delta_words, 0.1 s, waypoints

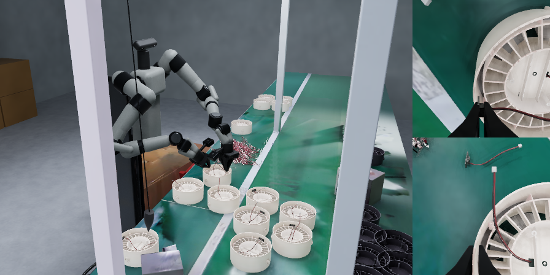R 10 779 1725, 50 71 49, 68 2 -73, 5. L 97 752 1628, 0 100 -1, -68 1 73, 3. Camera 845, 0 34 94, 100 0 0

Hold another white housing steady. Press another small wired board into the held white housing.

R left 1 down 1 near 1 ccw 1 close 5 L left 1 down 3 away 2 tipaway 1 close 3
